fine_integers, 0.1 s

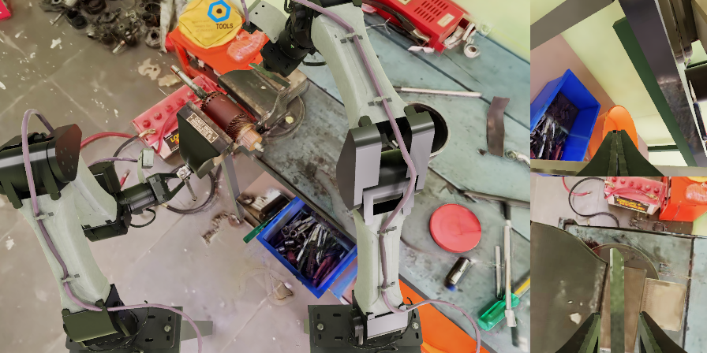R 494 -61 191, 28 37 -88, 80 -60 0, 24. L 331 152 -33, 51 -80 -32, -20 -47 86, 0. Camera 9 -47 816, 36 1 -93, -1 -100 -1
49394,-6107,19140,-25573,-12784,-6331,2398,33136,15214,-3286,19471,1334,6673,0

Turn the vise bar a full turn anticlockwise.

49398,-6106,19143,-25566,-12787,-6352,2412,31724,13334,-4265,19895,2345,6244,0
